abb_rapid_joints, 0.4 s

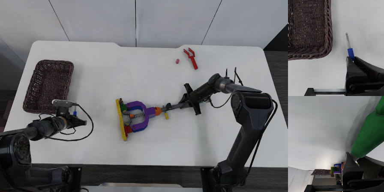R joints -3 124 -68 37 53 45, 338 -209 21, -12 52 -84, -97 -26 -2, 21. L joints 10 91 -19 70 -9 -56, 255 320 55, 43 -5 -90, -9 -100 1, 15. Camera -9 15 903, 41 -3 -91, -1 -100 3
T_ROB_R: MoveAbsJ [-2.7,124.0,-68.2,36.7,53.0,45.2], vmax, fine, tool0;
T_ROB_R: g_MoveTo 20.7;
T_ROB_L: MoveAbsJ [9.9,90.9,-18.7,69.8,-8.5,-56.0], vmax, fine, tool0;
T_ROB_L: g_MoveTo 14.6;

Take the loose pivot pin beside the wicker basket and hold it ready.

T_ROB_R: g_MoveTo 0.0;
T_ROB_L: MoveAbsJ [9.7,90.6,-18.8,72.4,-7.4,-58.8], vmax, fine, tool0;
T_ROB_L: g_MoveTo 0.0;
